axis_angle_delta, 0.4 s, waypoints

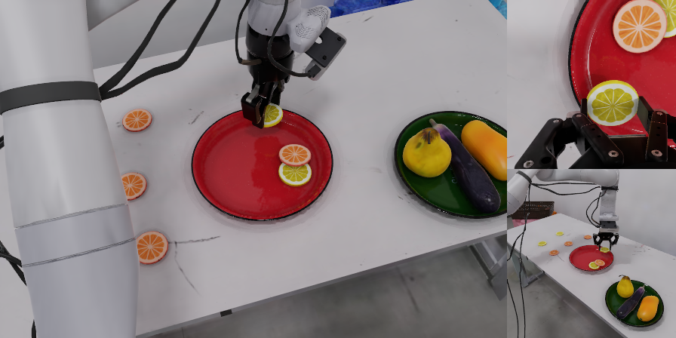R 576 122 55, 2 8 -100, -94 33 1, 57. Camera -2 3 707, 56 15 -81, 19 -98 -4

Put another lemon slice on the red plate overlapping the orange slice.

position: -2.8 -2.6 -2.1; rotation: -0.99 0.12 0.08 2.5; gripper: 4.7
